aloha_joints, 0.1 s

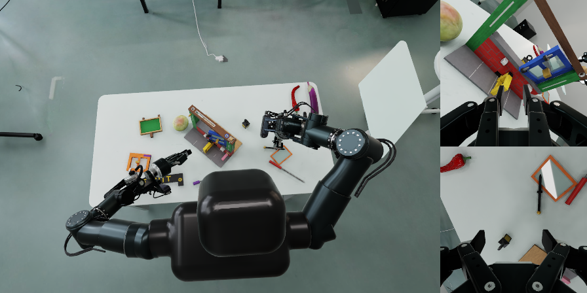R joints 117 -34 -49 96 -102 31 13, 404 -247 176, 32 1 -95, -92 23 -31, 83. L joints -14 47 -35 -93 -101 5 19, 352 149 128, 56 -74 -38, -29 -60 75, 29. Camera 9 17 1214, 31 -1 -95, -7 -100 -1
[-0.250, 0.821, -0.603, -1.617, -1.758, 0.079, 0.338, 0.33, 2.040, -0.592, -0.850, 1.678, -1.773, 0.542, 0.234, 0.95]

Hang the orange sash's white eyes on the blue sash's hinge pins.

[-0.305, 0.883, -0.594, -1.605, -1.705, 0.150, 0.352, 0.35, 2.026, -0.633, -0.914, 1.717, -1.870, 0.497, 0.216, 0.95]
